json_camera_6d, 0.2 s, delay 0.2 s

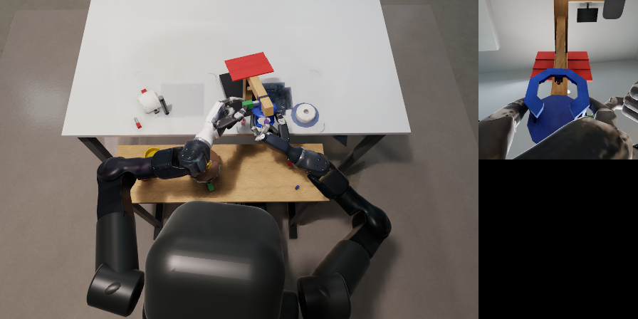R 73 -136 952, -21 -96 17, -98 20 -10, 57, tips 0 78 171, 6 150 175, -6 102 117, -26 105 118, -44 107 116. L 19 -158 902, 91 -40 -11, -25 -74 62, 16, tips -6 85 180, -5 127 183, 9 98 122, 27 101 123, 45 104 119. Camera 1085, 0 -37 -93
{"right": {"position": [0.073, -0.136, 0.952], "rotation": [-0.063, 0.192, 0.979, -0.975, 0.197, -0.101], "gripper": 0.057, "thumb": [0.000, 0.078, 0.171], "index": [0.006, 0.150, 0.175], "middle": [-0.006, 0.102, 0.117], "ring": [-0.026, 0.105, 0.118], "little": [-0.044, 0.107, 0.116]}, "left": {"position": [0.019, -0.158, 0.902], "rotation": [0.333, 0.539, 0.774, -0.254, -0.739, 0.624], "gripper": 0.016, "thumb": [-0.006, 0.085, 0.180], "index": [-0.005, 0.127, 0.183], "middle": [0.009, 0.098, 0.122], "ring": [0.027, 0.101, 0.123], "little": [0.045, 0.104, 0.119]}}

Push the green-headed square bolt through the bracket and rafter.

{"right": {"position": [0.066, -0.133, 0.952], "rotation": [-0.068, 0.192, 0.979, -0.971, 0.213, -0.109], "gripper": 0.012, "thumb": [0.000, 0.078, 0.171], "index": [0.006, 0.150, 0.175], "middle": [-0.006, 0.102, 0.117], "ring": [-0.026, 0.105, 0.118], "little": [-0.044, 0.107, 0.116]}, "left": {"position": [0.031, -0.159, 0.904], "rotation": [0.322, 0.552, 0.769, -0.248, -0.735, 0.631], "gripper": 0.000, "thumb": [-0.006, 0.085, 0.180], "index": [-0.005, 0.127, 0.183], "middle": [0.009, 0.098, 0.122], "ring": [0.027, 0.101, 0.123], "little": [0.045, 0.104, 0.119]}}
